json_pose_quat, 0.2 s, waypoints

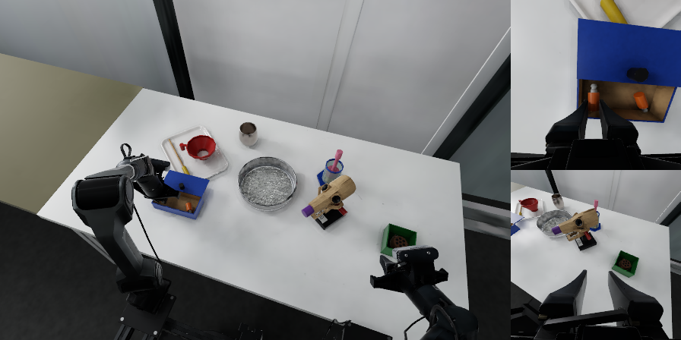R 225 -279 210, 70 31 -65, 41 -91 0, 33. L 268 421 41, 10 2 -99, 10 -99 -1, 18. Camera -109 -50 928, 55 19 -82, 33 -95 -1
{"right": {"position": [0.225, -0.279, 0.210], "rotation": [0.086, -0.888, -0.190, -0.410], "gripper": 0.033}, "left": {"position": [0.268, 0.421, 0.041], "rotation": [0.007, -0.997, -0.051, -0.050], "gripper": 0.018}}

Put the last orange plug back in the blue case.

{"right": {"rotation": [0.087, -0.888, -0.189, -0.410]}, "left": {"position": [0.265, 0.418, 0.033], "rotation": [0.003, -0.997, -0.056, -0.051], "gripper": 0.004}}
